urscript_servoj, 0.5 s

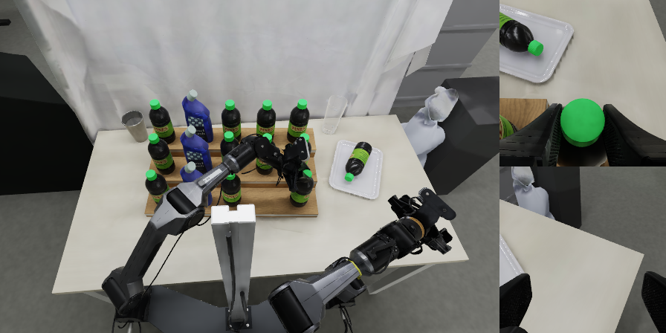R joints -64 35 -36 4 38 -4, 110 -496 299, 42 -73 -54, -87 -49 -1, 86. L joints -48 137 -132 -39 57 57, 310 -234 213, -4 -74 -67, -100 6 -1, 30. Camera -159 -22 976, 56 -4 -83, -6 -100 0
servoj([-1.1250, 0.6082, -0.6360, 0.0635, 0.6631, -0.0691]) # right
rq_move(34) # right
servoj([-0.8436, 2.3943, -2.3059, -0.6833, 0.9953, 1.0011]) # left
rq_move(177) # left

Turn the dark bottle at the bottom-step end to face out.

rq_move(31) # right
servoj([-0.8448, 2.3916, -2.2975, -0.6931, 1.0002, 1.0073]) # left
rq_move(96) # left
